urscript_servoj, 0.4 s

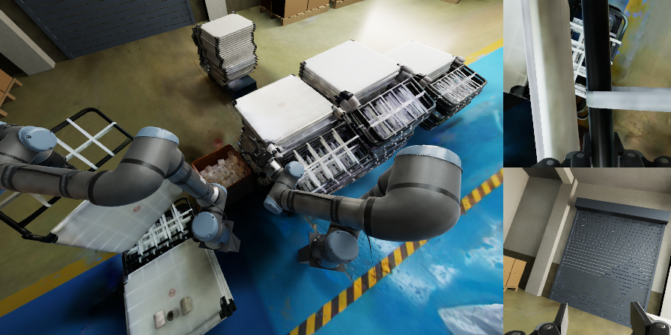R joints -23 -90 -130 -124 -77 158, 408 162 929, 58 76 27, 71 -64 29, 61. L joints 2 -101 -73 -98 91 -60, 108 856 964, -1 -3 -100, 48 88 -3, 21. Camera -116 -2 1587, 49 14 -86, 15 -99 -8
servoj([-0.4072, -1.5664, -2.2695, -2.1670, -1.3381, 2.7597]) # right
rq_move(79) # right
servoj([0.0366, -1.7555, -1.2742, -1.7087, 1.5823, -1.0386]) # left
rq_move(195) # left

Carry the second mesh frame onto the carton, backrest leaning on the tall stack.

servoj([-0.3092, -1.8729, -2.2885, -1.8037, -1.3355, 2.9839]) # right
rq_move(80) # right
servoj([-0.1923, -1.9482, -1.0113, -1.7734, 1.5703, -1.7431]) # left
rq_move(255) # left
